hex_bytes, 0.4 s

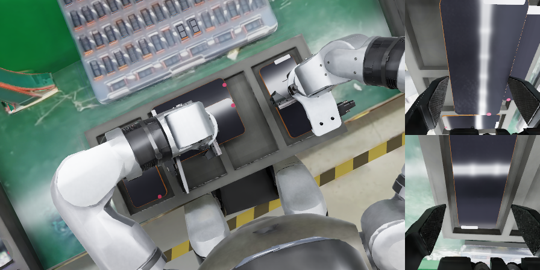R 143 679 112, 1 100 2, -90 2 -44, 81. L -43 666 34, 2 100 2, -40 -1 92, 74. Camera 741, -6 100 4, 100 6 0

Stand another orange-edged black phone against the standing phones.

8178068077FA80B80700280F7F080F80F80D7FF99B
